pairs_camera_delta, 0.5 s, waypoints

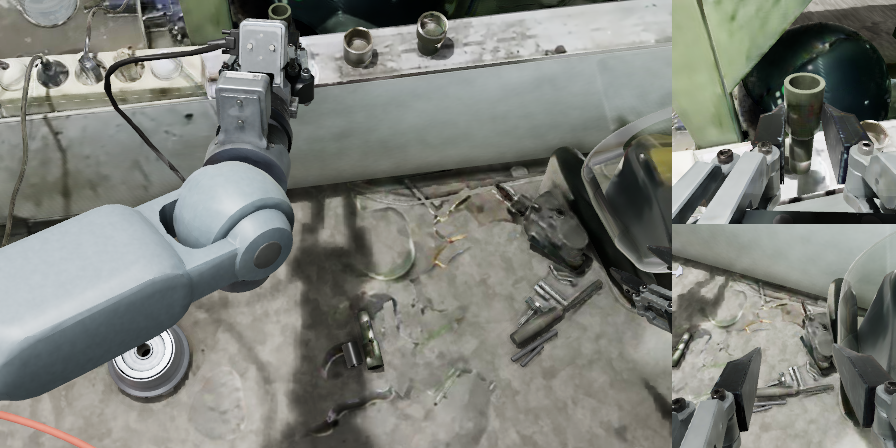R 318 41 960, -37 -32 87, 86 -48 19, 49. L -58 -207 953, 8 -70 71, 100 7 -5, 22. Camera 1201, 0 -36 -93

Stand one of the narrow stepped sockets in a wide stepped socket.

R: position x=-1 y=+0 z=+0 rotation rx=+0.0 ry=+0.0 rz=-0.1 grip=+1 | L: position x=-3 y=-11 z=+11 rotation rx=+9.5 ry=+0.1 rz=-0.3 grip=-22
